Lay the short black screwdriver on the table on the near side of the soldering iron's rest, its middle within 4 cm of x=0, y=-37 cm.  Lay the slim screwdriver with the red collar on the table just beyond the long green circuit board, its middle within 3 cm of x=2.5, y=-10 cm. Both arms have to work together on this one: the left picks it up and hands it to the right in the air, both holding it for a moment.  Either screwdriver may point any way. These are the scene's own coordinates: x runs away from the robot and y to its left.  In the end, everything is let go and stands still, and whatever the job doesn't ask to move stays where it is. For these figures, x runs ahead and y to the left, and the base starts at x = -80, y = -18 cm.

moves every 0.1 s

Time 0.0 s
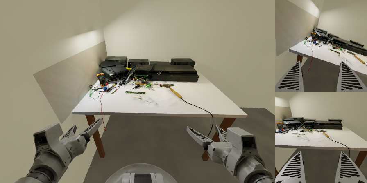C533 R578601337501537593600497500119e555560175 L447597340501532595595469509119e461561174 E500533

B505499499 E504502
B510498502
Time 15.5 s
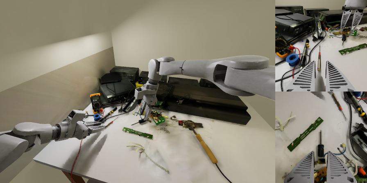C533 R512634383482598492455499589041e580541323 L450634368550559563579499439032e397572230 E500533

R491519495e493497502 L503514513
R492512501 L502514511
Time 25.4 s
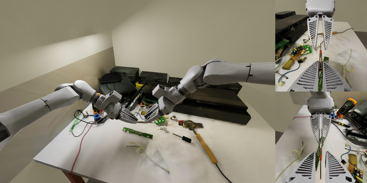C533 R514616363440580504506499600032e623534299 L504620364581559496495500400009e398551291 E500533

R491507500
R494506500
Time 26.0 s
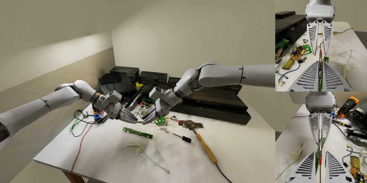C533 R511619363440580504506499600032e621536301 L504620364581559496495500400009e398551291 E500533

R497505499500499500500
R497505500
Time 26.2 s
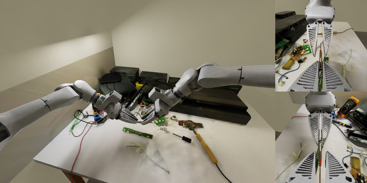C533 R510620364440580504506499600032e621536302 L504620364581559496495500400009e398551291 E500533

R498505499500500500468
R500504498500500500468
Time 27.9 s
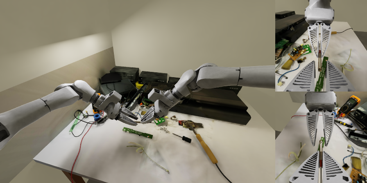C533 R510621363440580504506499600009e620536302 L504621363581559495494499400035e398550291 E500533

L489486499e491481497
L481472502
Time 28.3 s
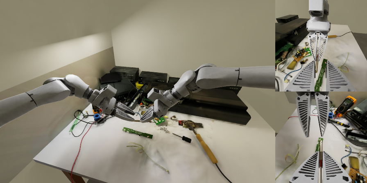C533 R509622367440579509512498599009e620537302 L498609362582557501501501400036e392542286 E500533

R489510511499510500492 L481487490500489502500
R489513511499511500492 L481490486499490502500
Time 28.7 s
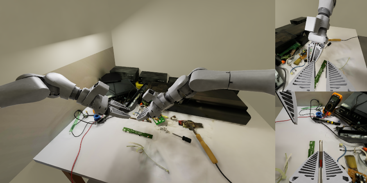C533 R504626373442579520530498595009e616541305 L492600357581557514517500401036e385528272 E500533

R490521509499512500492 L487503492499495502500
R489527514499517500492 L495502499
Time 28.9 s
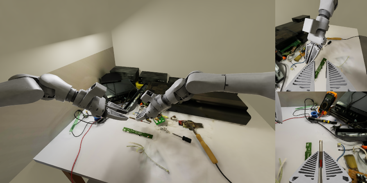C533 R502630377445579526540498592009e614544306 L490601356580558515519500402036e385525269 E500533

R492522506499511500492e490522500 L499500501e500508497
R495522499499504500492e493520497 L499499502e500511498
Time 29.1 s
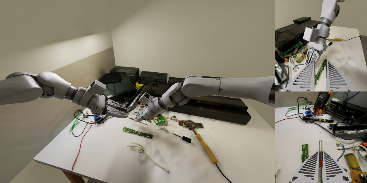C533 R501634378446579529546498589009e612548306 L490599357580558517519502402036e385526268 E500533

R498529499 L499510496
R498524499 L498507499
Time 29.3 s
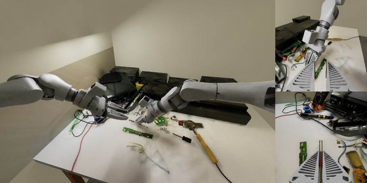C533 R501639379447580529547498588009e611551306 L491601356580558516519500402036e385527268 E500533

R496512499 L498502501
R497503499499500501524 L499501501
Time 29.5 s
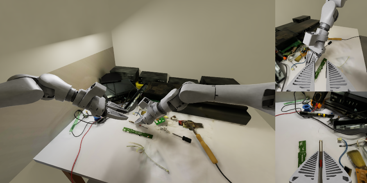C533 R501641379447580529547499588010e610552305 L490601356580558516519500402036e385527268 E500533

R497500498500500501524 Le500514498
R498498498500500501520 Le500517497
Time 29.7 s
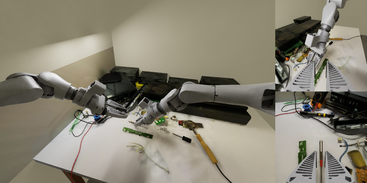C533 R501641378447580529547499588029e610552305 L490600357579558517520501402036e385529268 E500533

R498497499 L501508494
R501486499
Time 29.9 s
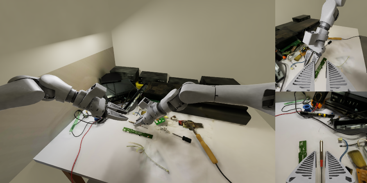C533 R500640378447580529546499589031e611552305 L490602356580558516520499402036e385530267 E500533

R503475498 L499497502
R511469497 L499497502e501518497
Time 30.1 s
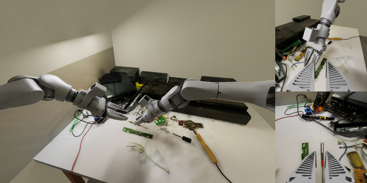C533 R501635377446579529546499589031e612549305 L490600357580558516520501402036e385532267 E500533

R515469495 Le501522497
R515472495 L502505496
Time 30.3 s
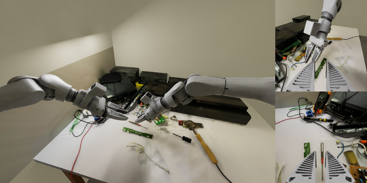C533 R504629376446579529546499589031e615547304 L490601356580558516519500402036e385535267 E500533

R510483498e508497494
R509487498e506499494 L498498502e501517498
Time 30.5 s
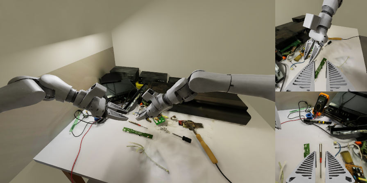C533 R505625376446579530547498588031e617546303 L490601356580558516519500402036e385536266 E500533

R510492492 L499498502e502521497
R509490493 L501502498
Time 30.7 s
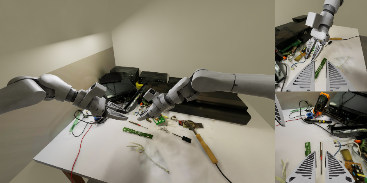C533 R507624375447579529547499588031e618545302 L490601356580558516520500402036e385539266 E500533

R507489496
R506491496 L499498501
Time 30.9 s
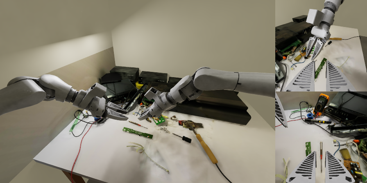C533 R509622374447579529547499588031e619544301 L490601356580558516520500402036e385539266 E500533

R505492497 Le502515499
R504493497 Le502516499
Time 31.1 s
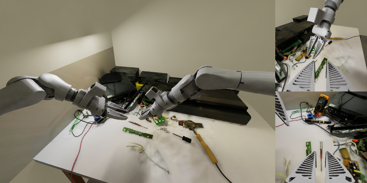C533 R509621374447579529547499588031e620543300 L490601356580558516520500402036e385541265 E500533

R503494497
R503495497
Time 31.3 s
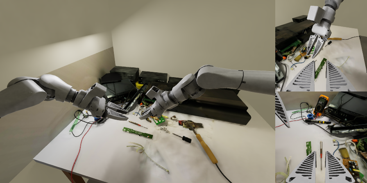C533 R510620374447579529547499588031e620543300 L490601356580558516520500402036e385542265 E500533

R503494497 L499499501
R503495498 L499499501
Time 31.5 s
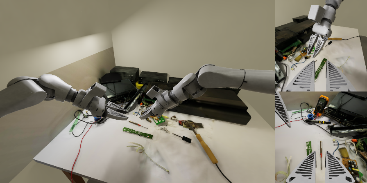C533 R511619373447579529547499588031e621543300 L490601356580558516520500402036e385543265 E500533

R502497498
R501498499 Le501506501
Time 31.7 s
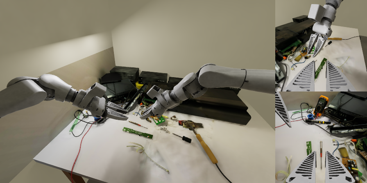C533 R511619373447579529547499588031e621542299 L490601356580558516520500402036e385543265 E500533

Le501506501
hold
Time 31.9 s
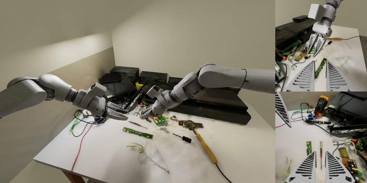C533 R511619373447579529547499588031e621542299 L490601356580558516520500402036e386544265 E500533

hold
hold
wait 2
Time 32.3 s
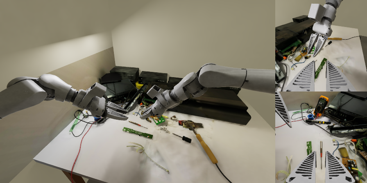C533 R511618373447579529547499588031e621542299 L490601356580558516520500402036e386544265 E500533

hold
hold
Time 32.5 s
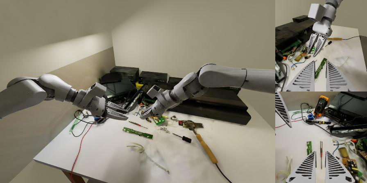C533 R511618373446579529547499588031e621542299 L490601356580558516520500402036e386544265 E500533

hold
hold
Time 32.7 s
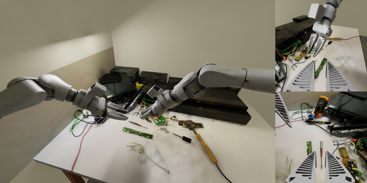C533 R511618373446579529547499588031e621542299 L490601356580558516520500402036e386544265 E500533

hold
hold
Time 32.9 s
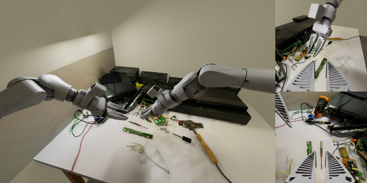C533 R511618373446579529547499588031e621542299 L490601356580558516520500402036e386544265 E500533

hold
hold
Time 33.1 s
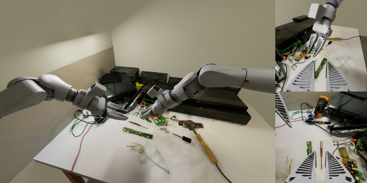C533 R511618373446579529547499588031e621542299 L490601356580558516520500402036e386544265 E500533

hold
hold
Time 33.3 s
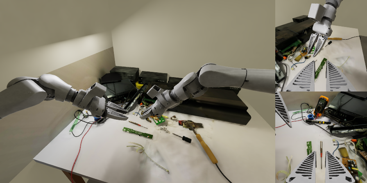C533 R511618373446579529547499588031e621542299 L490601356580558516520500402036e386544265 E500533

done
